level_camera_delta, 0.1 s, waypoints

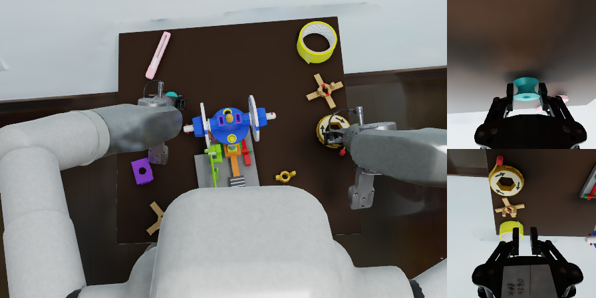R 239 1098 357, -6 92 38, -99 0 -15, 15. L -129 1271 503, 6 87 50, -99 0 12, 33. Camera 1291, 0 96 28, 100 0 0

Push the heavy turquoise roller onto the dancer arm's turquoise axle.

R499500500500501500499 L501480480499490484486
